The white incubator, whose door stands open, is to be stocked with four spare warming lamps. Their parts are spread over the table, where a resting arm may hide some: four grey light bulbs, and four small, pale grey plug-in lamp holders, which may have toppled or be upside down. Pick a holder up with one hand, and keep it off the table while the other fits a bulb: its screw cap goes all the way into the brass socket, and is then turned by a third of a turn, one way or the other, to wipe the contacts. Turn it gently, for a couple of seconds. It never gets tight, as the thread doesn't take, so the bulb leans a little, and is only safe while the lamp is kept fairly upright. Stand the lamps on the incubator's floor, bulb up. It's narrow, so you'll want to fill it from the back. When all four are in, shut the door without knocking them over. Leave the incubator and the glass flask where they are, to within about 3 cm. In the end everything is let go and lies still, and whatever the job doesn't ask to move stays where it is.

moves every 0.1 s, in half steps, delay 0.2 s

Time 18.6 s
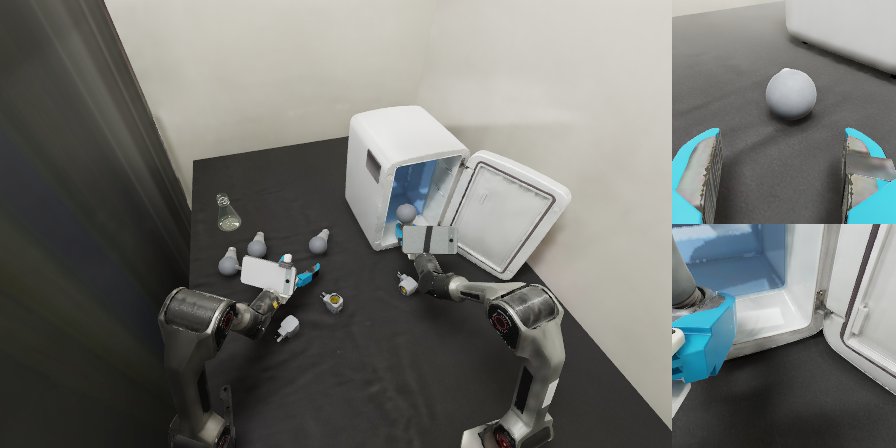C547 R563697433500531595600503498035 L480706401535529589593499464085

R516524597495502496490
R521524597495504496490
R525528597495506496490
R524530595493504497490
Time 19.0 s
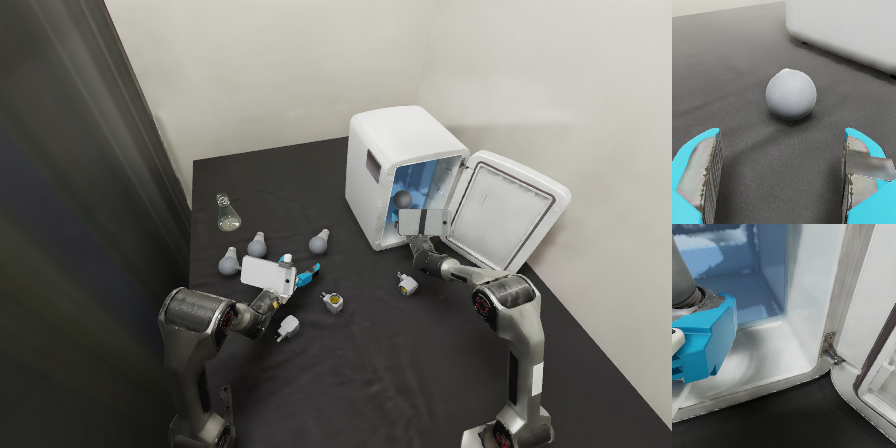C547 R563697450500531595600502499035 L480706401535529589593499464085

R521530594493504497490
R515534580495500499490
R508540565
R506554534
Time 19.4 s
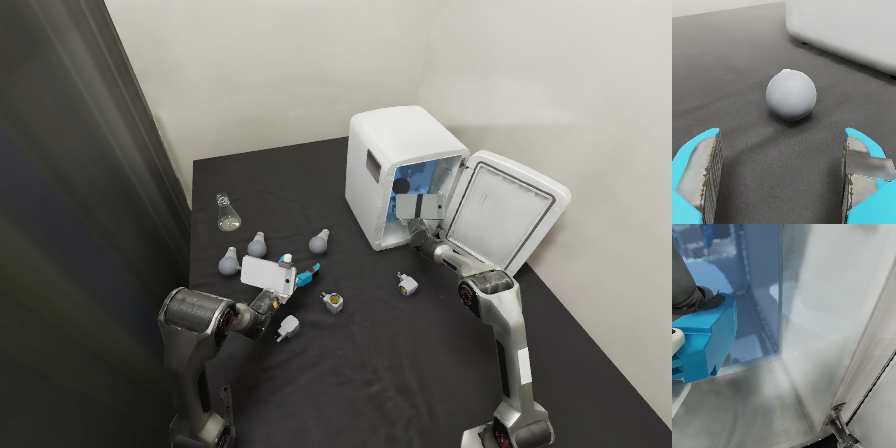C547 R564698467502531595600501497035 L480706401535529589593499464085

R505566509493500497490
R503550498
R504524500497500499490
R504510500500500500518
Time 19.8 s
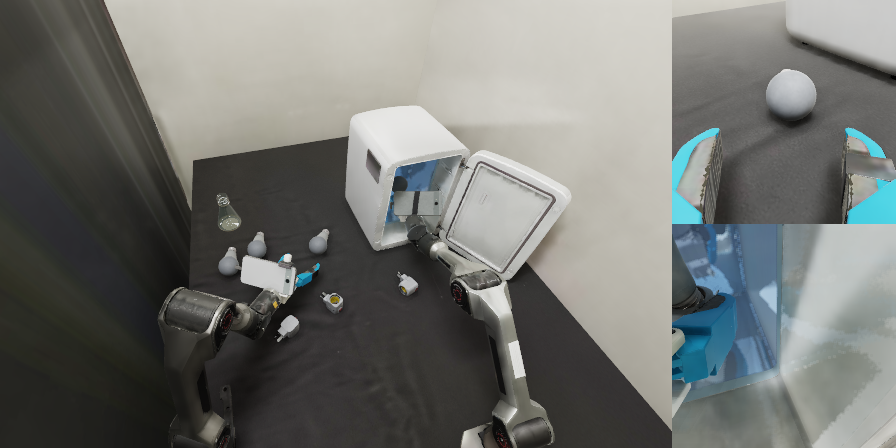C547 R564704473502532595600501498035 L480706401535529589593499464085

R504508500500500500518
R506510499498500501515
R508514498
R511514498
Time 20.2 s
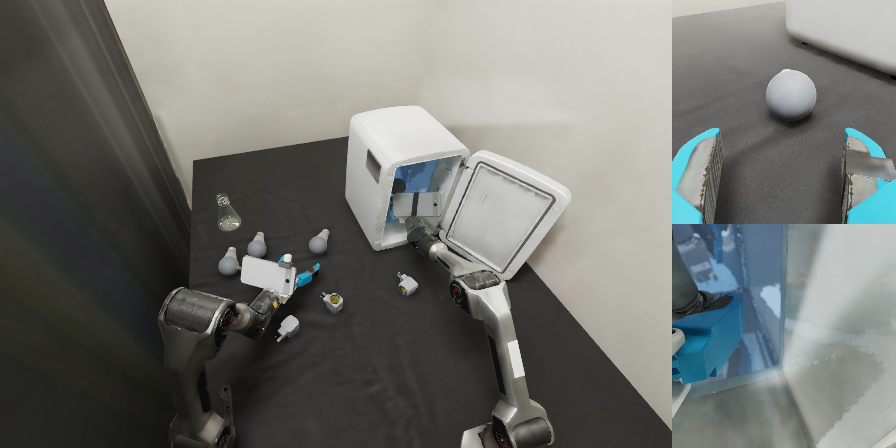C547 R564704473501532595600501499052 L480706401535529589593499464085

R511514498
R510514497
R505506465
R497498432497502499500
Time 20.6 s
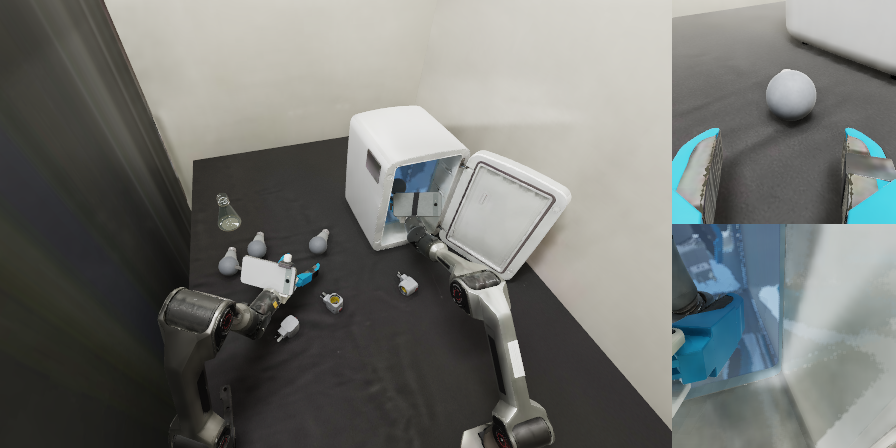C547 R564704473501532595600501499052 L480706401535529589593499464085

R492488409
R488476402504500500500
R483474386504496500500
R486478375
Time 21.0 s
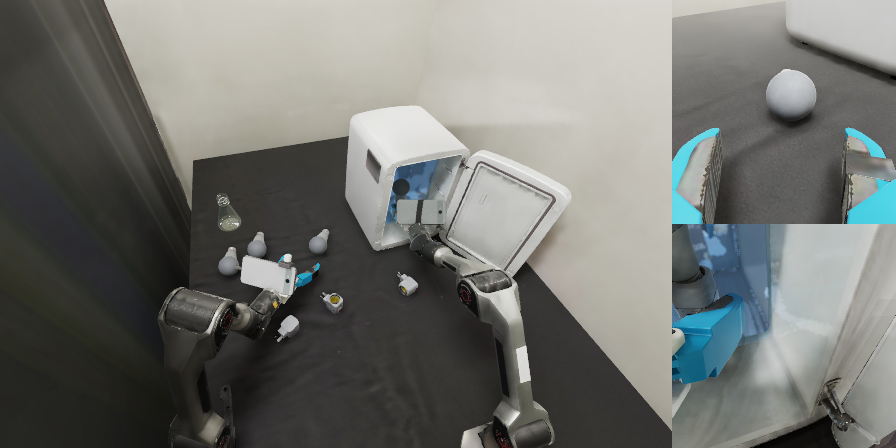C547 R566705462503535594600500497052 L480706401535529589593499464085

R487482366
R491482363
R479482363504496500500
R471484366504492500500
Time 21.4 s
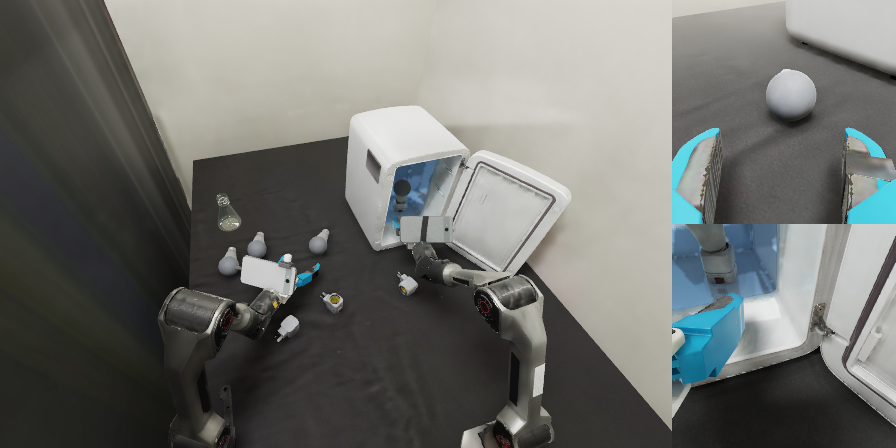C547 R565702440502534594600500498052 L480706401535529589593499464085

R446488371506480494500
R425494375506468490500
R401502382507456489500
R386508387507450489500
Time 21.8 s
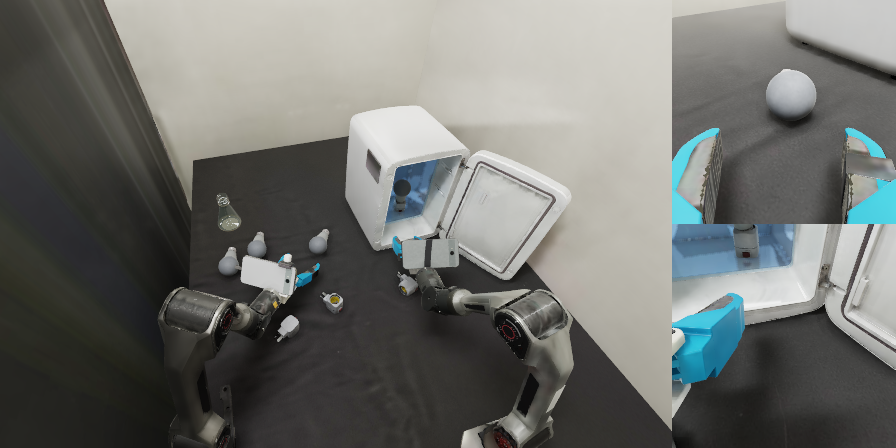C547 R560700418496533594600499505052 L480706401535529589593499464085

R383512386505448492500
R385512382503446493500
R394512377502448499509
R400512371501450502509
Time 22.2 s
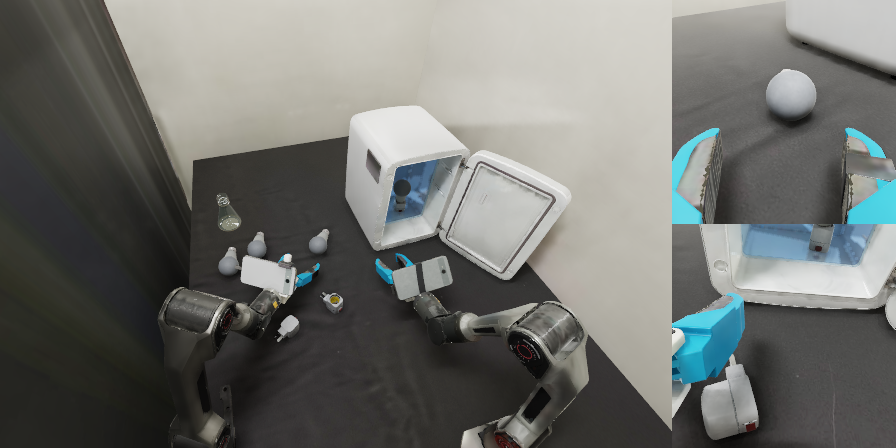C547 R543702399472533590595492532052 L480706401535529589593499464085

R401510366498452508500
R403506365496454509500
R389508392494456510500
R375510416492458510500
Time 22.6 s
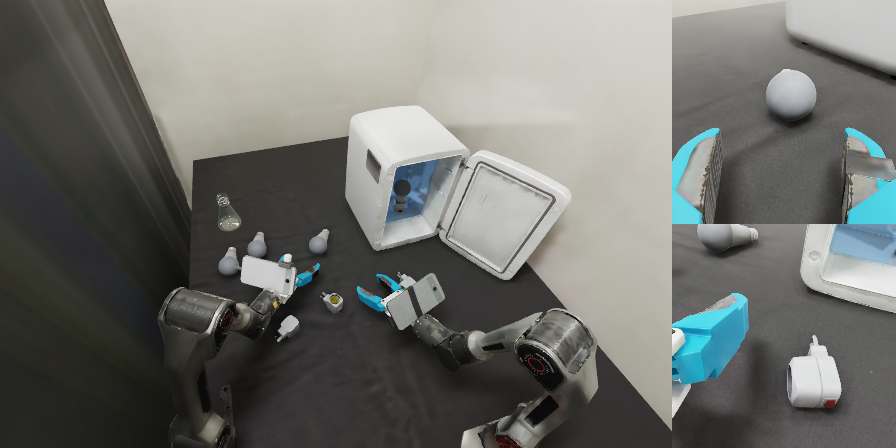C547 R527705378448533579582494557061 L480706401535529589593499464085

R411508453495472508500
R449508477498486504500
R480508491
R492506498
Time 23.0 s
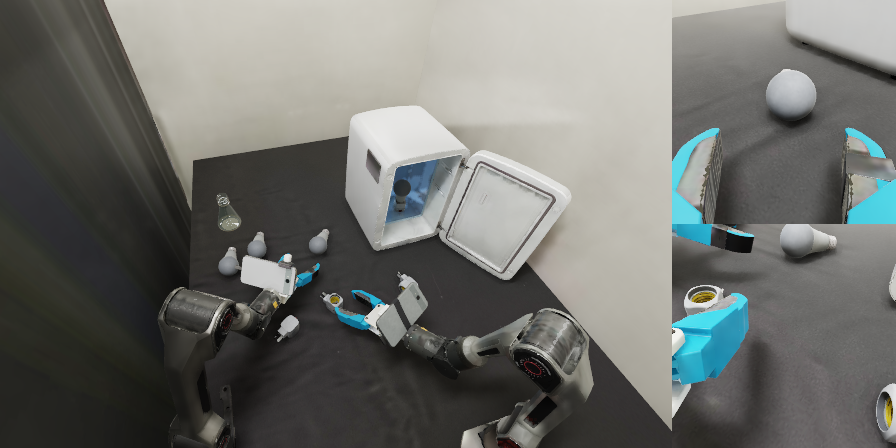C547 R511706365431533565569500573061 L480706401535529589593499464085

R494504501
R495504503
R495502503
hold
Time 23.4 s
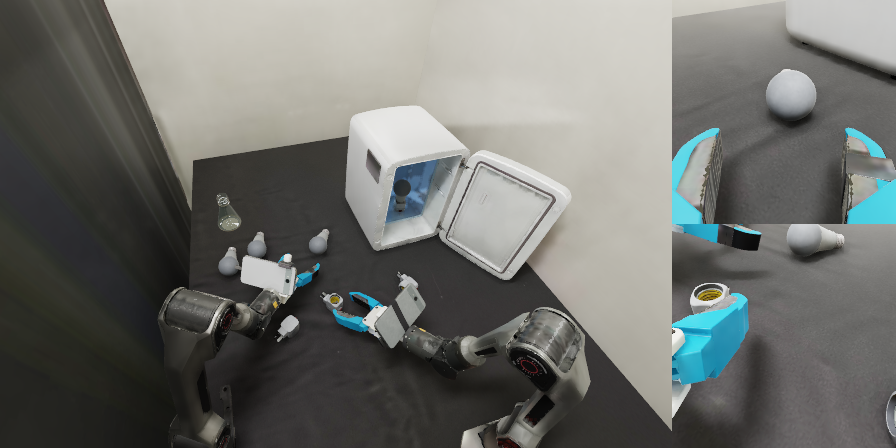C547 R510706364431533564568500573061 L480706401535529589593499464085

hold
hold
hold
hold
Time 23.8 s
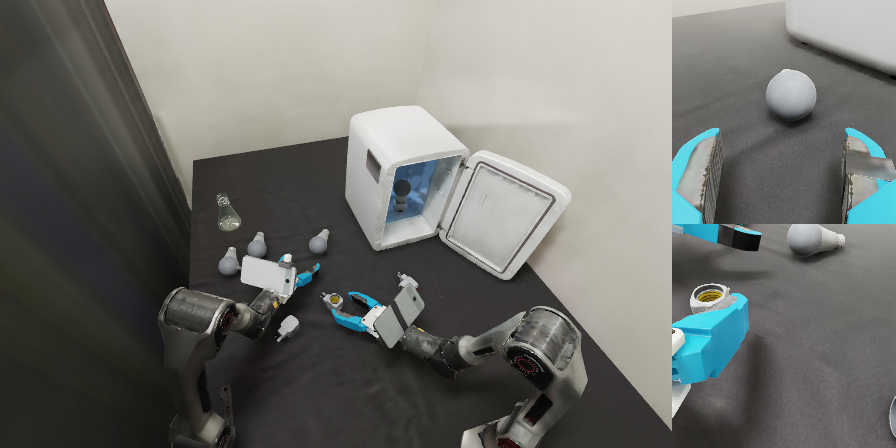C547 R510707364431533564568500573061 L480706401535529589593499464085

R477518523501494502500 L517496529505500497500
R452536545501486502500 L535490558510500497500
R444540543500486500500 L547490579514500496500
R449536528499488498500 L551496581515500494500
R474520511499494498500 L531504552509498495500
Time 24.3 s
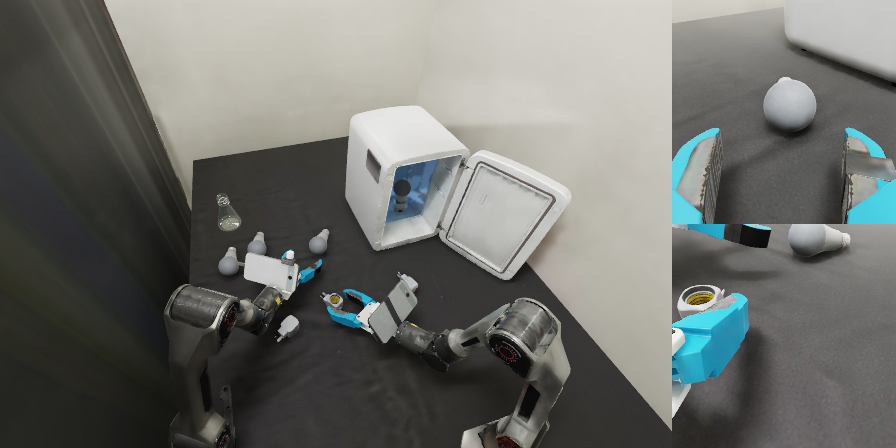C547 R505710369429532562566500575061 L483705407535526590593500463085

R495510503 L509508523
R501506495497498499460 L500508507
R502506496497498499460 L499506505
R502506496499500498460 L498506504
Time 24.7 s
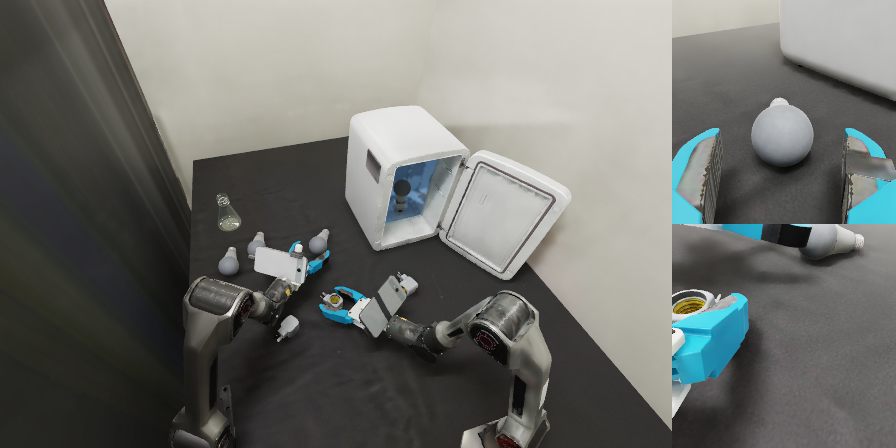C547 R500713372427532560563500577053 L488705414536521591593499463085

R505506497499500498465 L498506504
R505506497499500498466 L498506504
R502506496499498498466 L499506503
R513480490496500498490 L500502504
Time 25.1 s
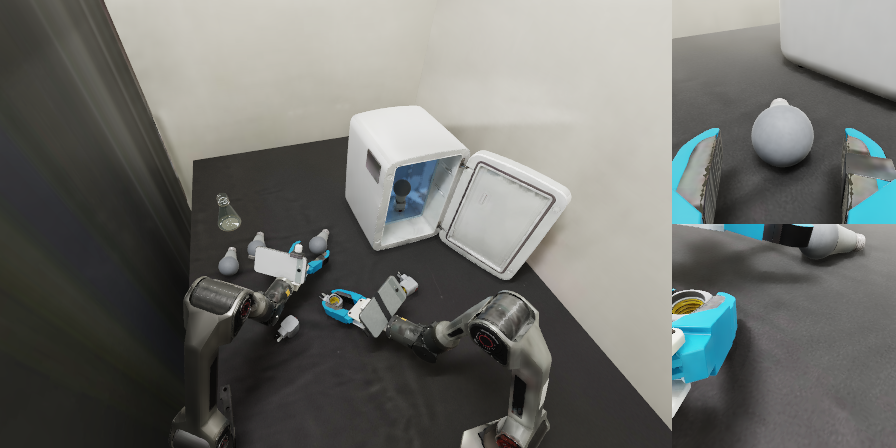C547 R500713372426532560563500577035 L488705414536520591593499463085

R521456485 L502498503
R520428483 L504496502
R514408489501500502490
R508434493
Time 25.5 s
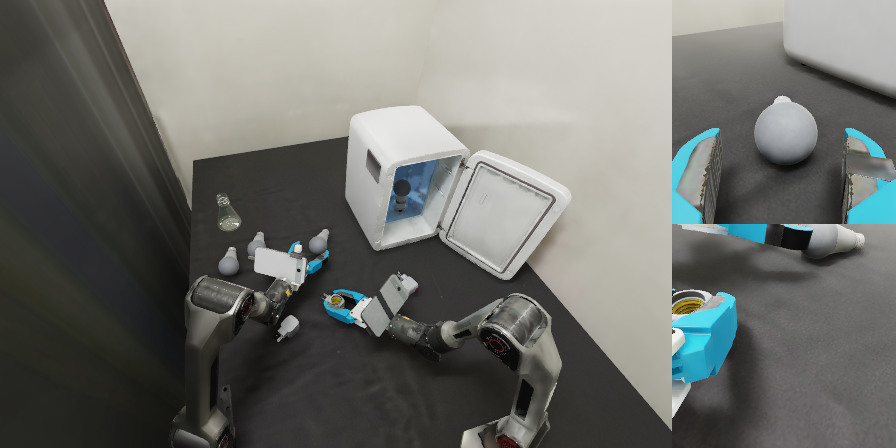C547 R502710370427534559563501578035 L487706415535521591593499464085

R505464497
R504486500
R503490501
R501486502
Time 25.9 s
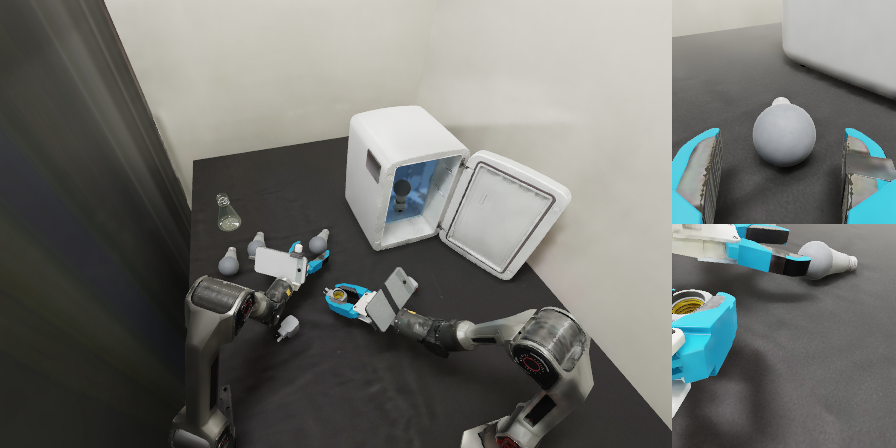C547 R503701369427533559563501578035 L488706415535520591593499464085

R502486503
R501488502
R501492502
hold
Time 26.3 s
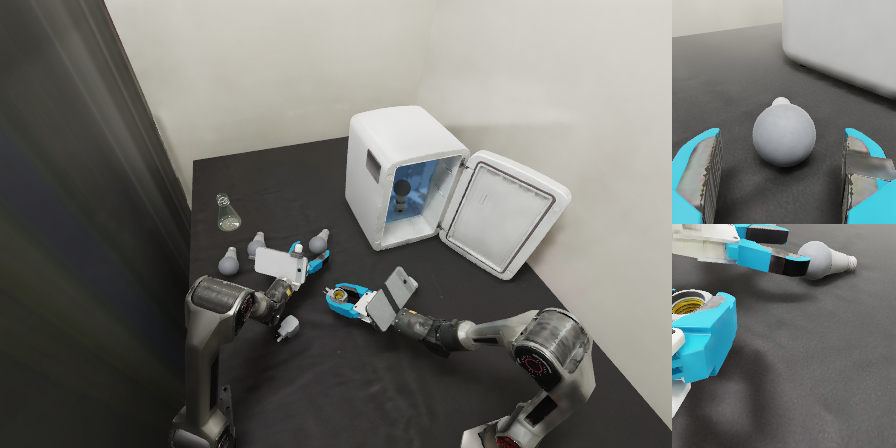C547 R503700369427533559563501578035 L488706415535520591593499464085

hold
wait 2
L513520530498502501500
L524540560
L527544565
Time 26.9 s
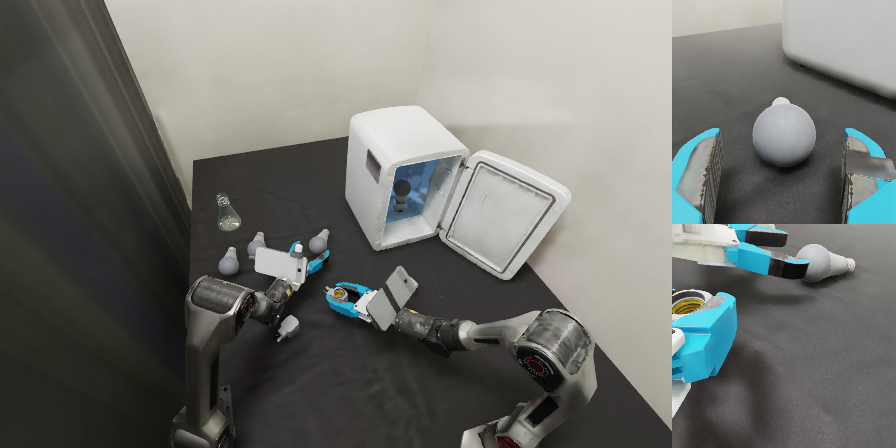C547 R503700369427533559563501578035 L488706415535520591593499464085

L525538553
L515522526
L506510506
L502508496498502501464
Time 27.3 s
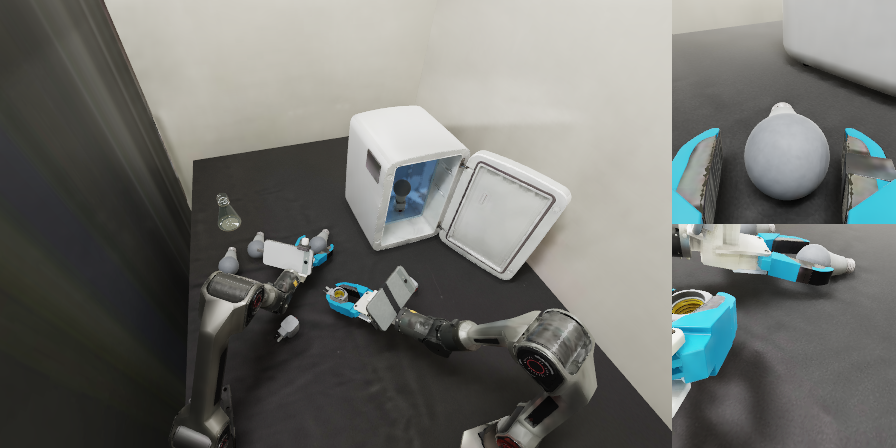C547 R503700369427533559563501578035 L491711425535520591593499464085

L501508495498502501464
L500508496498500501479
L501508495498500501493
L501508495498502501493
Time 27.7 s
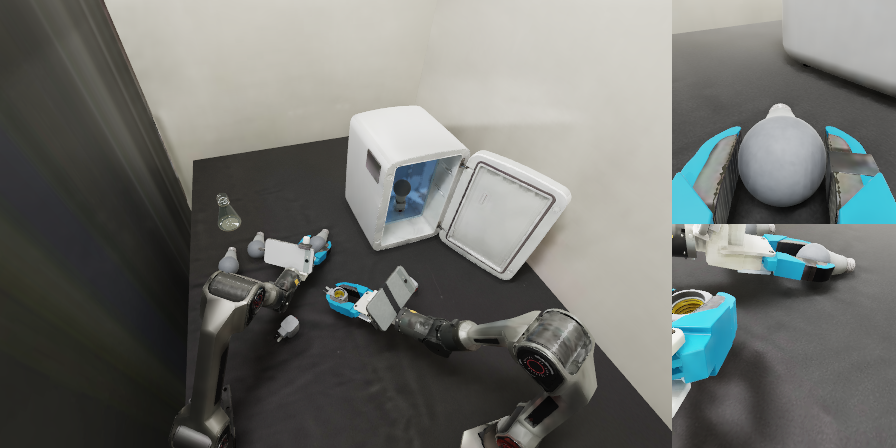C547 R503700369427533559563501578035 L492711426535520591593499464057

L501508495497502499493
R507522551523484477490 L500508496
R512542602545468454490 L498508497
R494530615565450440490 L496468481495500499490
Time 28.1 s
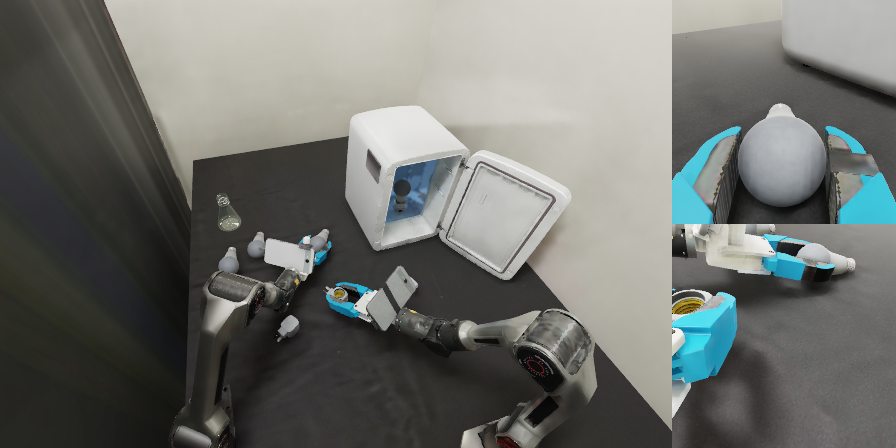C547 R503700370426533559563500578035 L492711426535520591593500464057

R475512594573438435490 L493430469492500498490
R470502543551454456490 L499406452474494483490
R478502506526472477490 L509392445457490467490
R488512491508490493490 L513390432440478447490
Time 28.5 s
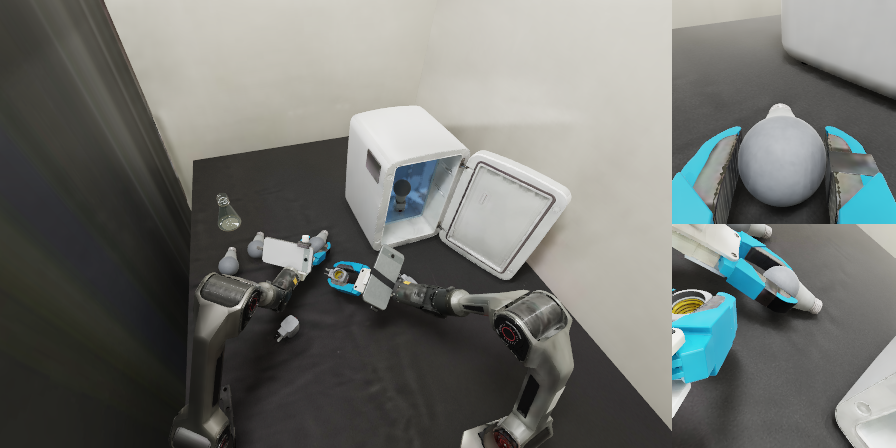C547 R503701388422536551536459584035 L491706423535524590593497464057

R495516496 L512392423432468436490
R496512498 L509388410427458429490
R496510498 L508386400426450423490
R496510498 L511402386423446425490
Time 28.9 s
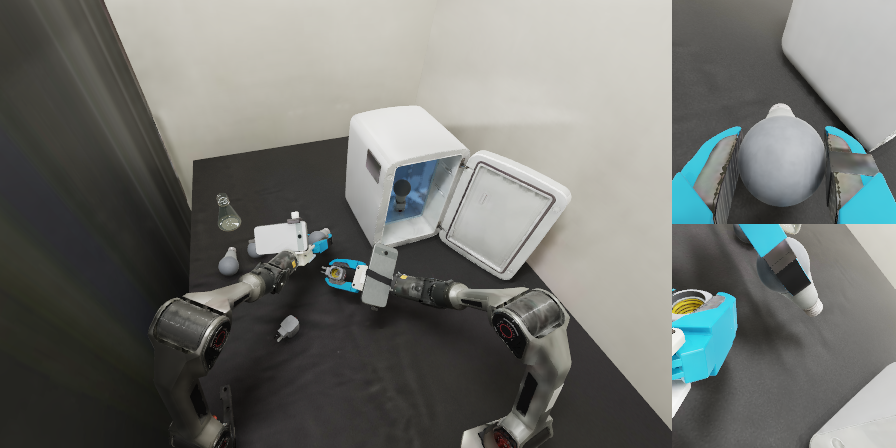C547 R501701388420537548527450583035 L493689412533543584592464483057

R495510499 L515418377419442427490
R496510498 L519460368415442439490
R496506498 L525494359408440448490
R496502498 L526534384420450464490
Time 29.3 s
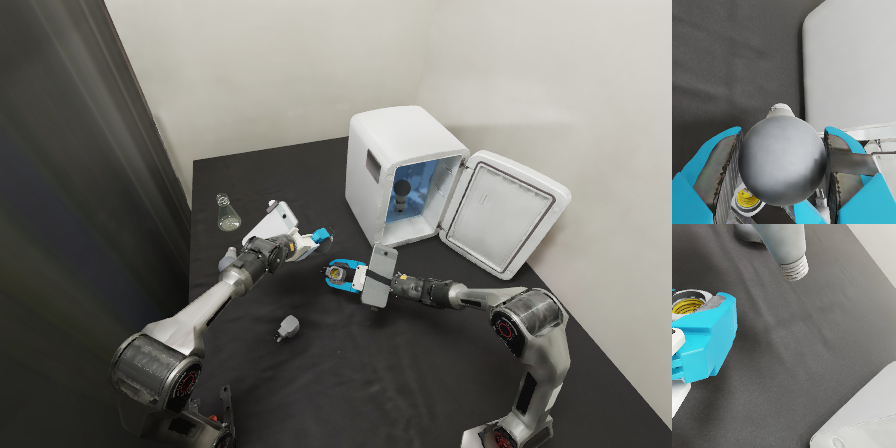C547 R501702388421537548527450583035 L494673394530564571568434531057

R496500498 L522556412435460476490
L516544453461478489490
L512522477480488493490
L509498492492496495490
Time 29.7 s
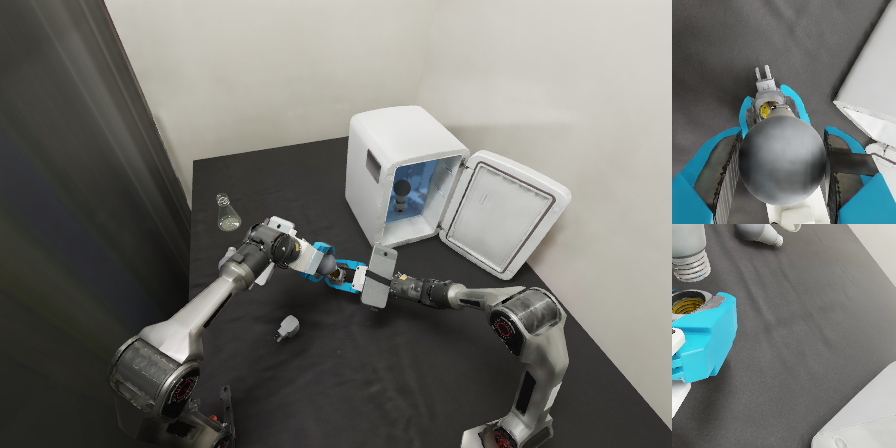C547 R501702388420537548527450583035 L497678377527584548543445572057

L511490498499498494490
L511490498
L508492498
L506492499
